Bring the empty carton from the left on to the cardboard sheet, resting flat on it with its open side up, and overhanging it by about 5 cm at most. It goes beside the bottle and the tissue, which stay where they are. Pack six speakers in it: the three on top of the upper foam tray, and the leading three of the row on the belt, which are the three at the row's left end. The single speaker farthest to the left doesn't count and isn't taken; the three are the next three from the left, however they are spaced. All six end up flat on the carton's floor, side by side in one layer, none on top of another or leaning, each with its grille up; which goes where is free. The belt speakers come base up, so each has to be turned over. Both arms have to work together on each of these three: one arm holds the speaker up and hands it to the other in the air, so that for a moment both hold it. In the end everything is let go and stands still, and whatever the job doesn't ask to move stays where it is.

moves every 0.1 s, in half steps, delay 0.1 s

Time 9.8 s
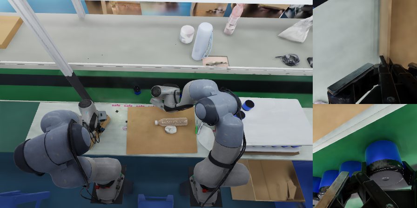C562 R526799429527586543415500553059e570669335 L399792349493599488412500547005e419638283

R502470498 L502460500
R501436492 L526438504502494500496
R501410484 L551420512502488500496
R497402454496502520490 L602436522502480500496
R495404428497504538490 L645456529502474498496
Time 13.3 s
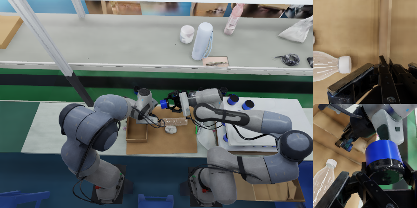C562 R516747382418555515477443579059e646680294 L485792365500599486400500499005e441644303

R498506498 L498492496
R498506498 L498492496
R500506498 L498492496
R500506498 L498492496
R500506498 L498492496
R500506498 L498492496
R500506500 L496494494
R500506500 L496496494
R500506502 L495498492
R500506502 L495500492
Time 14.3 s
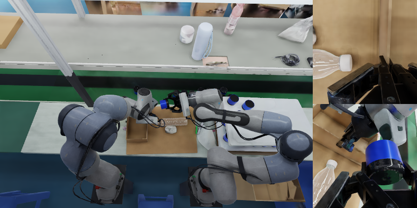C562 R516747382417554514476443579059e646680294 L485791365500599487400500499005e440643303

R500506502 L498502494
R500504502
R502504502
hold
hold
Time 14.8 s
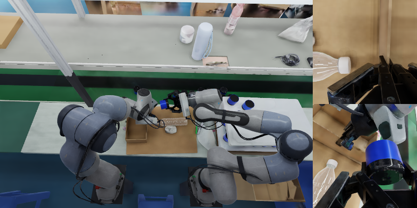C562 R516748382418555515476443579059e646680294 L484791364500599487400500499005e440643302

hold
hold
hold
hold
L502500502500500500520
L502500502500500500520
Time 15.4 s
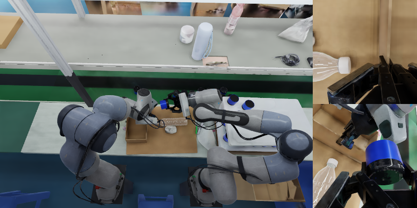C562 R516748382418555515476444579059e646679294 L484791364500599487400500499005e440643302

L502500502500500500520
L502500502500500500508
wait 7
L500486500
L500468500
L500446500
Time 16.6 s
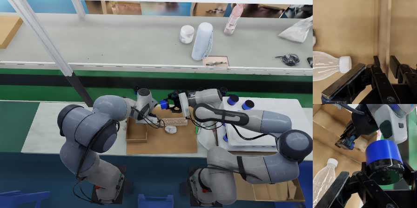C562 R516748382418555515476444579059e646679294 L485790365500599487400500499024e440643301

L498428498
L498422498501484490500
L498422496501470482500
L496434498498448470540
L486444497493432464540
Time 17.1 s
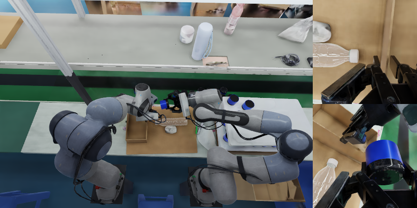C562 R516748382418555515476444579059e646679294 L488778365508599486401506489024e436640294

L480454499489424461540
L478458502485420459540
L482458505479420459539
L486458507473420458527
L491458511467424456515
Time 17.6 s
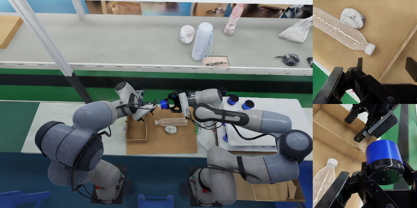C562 R516748382418555515476443579059e646679294 L489768366542590488423528442079e430638285

L493460513461424457500
L493464517453428457500
L495466518447430456500
L497468520441434456500
L498476524436438455500
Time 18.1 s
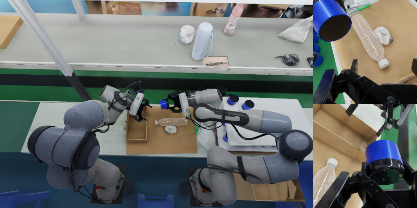C562 R516748382418555515476443579059e646679294 L492758369574567492467526409088e427638284

L500486528430444455500
L502496532426448455500
L503504536422456454500
L505508542418460454500
L505510546416468452500
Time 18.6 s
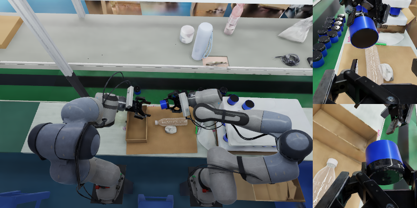C562 R516748382418555515476443579059e646679294 L496748372594535498502491400088e426639291

L506514548414474450500
L505518544418480454500
L503522542423486458500
L498530530444492474500
L494534521463496489500
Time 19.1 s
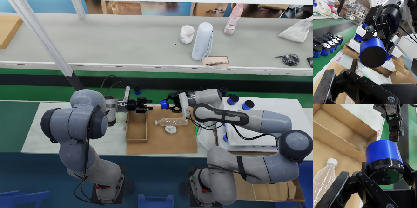C562 R516748382418555515476443579059e646679294 L499743378600502503504447415088e429644307

L491534513478498498500
L489528509484500501500
L488526505486500503500
L488530505486500503500
L490530503488500505500
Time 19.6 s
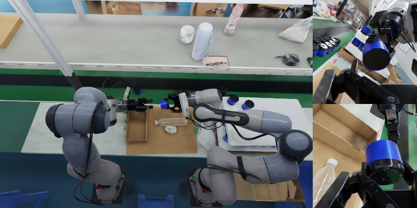C562 R516748382418555515476443579059e646679294 L499744380600497504502440420088e430646312

L494526498492500505500
L500518498
L502510496
L504504498
hold
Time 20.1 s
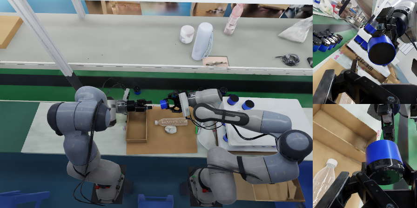C562 R516748382418555515476443579059e646680294 L498748381600498505503436423088e430647314

hold
L498498496
L498498496
L498496496
L498496496
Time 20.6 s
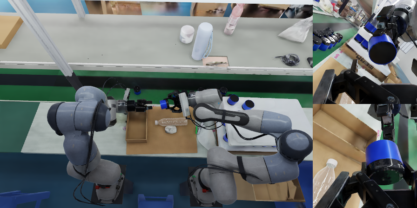C562 R516748382418555515476443579059e646680294 L498748381600499504503436423088e430647314

L500496496
L500496498
L500496498
L514494497
L528494496
L554492496
L576490500
L579490506
L575490506
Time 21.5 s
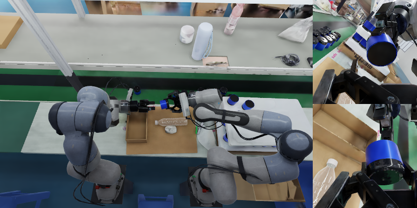C562 R516748382418555515476443579059e646680294 L505748379600500503502437423088e431647314

L559492510
L545494511
L529494512
L519496513
L513496511498494498488
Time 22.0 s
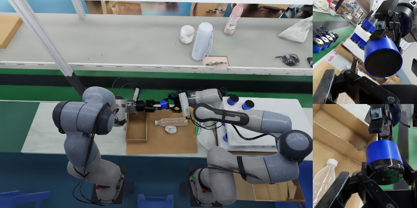C562 R516748382418555515476443579059e646680294 L513747379600500502501437422088e434647313

L511496511498494498488
L511496511498494498489
L511496511
L509498507
L506500504
